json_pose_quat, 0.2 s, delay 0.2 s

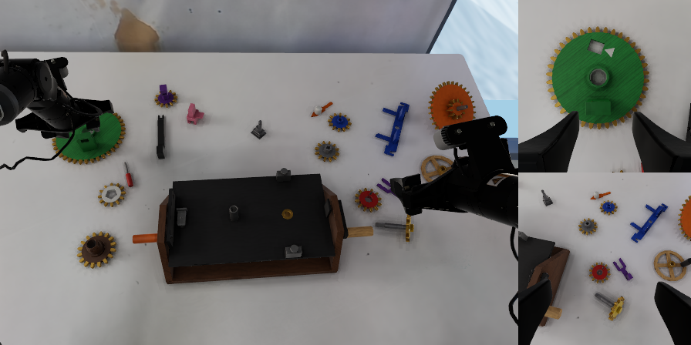R 287 -269 202, 63 17 -75, 25 -97 -1, 100. L 473 342 87, 34 7 -94, 26 -96 2, 52. Camera 2 4 683, 52 -3 -85, -2 -100 2
{"right": {"position": [0.287, -0.269, 0.202], "rotation": [0.048, -0.929, -0.118, -0.347], "gripper": 0.100}, "left": {"position": [0.473, 0.342, 0.087], "rotation": [0.012, -0.975, -0.133, -0.178], "gripper": 0.052}}

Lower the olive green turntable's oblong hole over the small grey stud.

{"left": {"position": [0.478, 0.350, 0.082], "rotation": [0.024, -0.973, -0.148, -0.173]}}
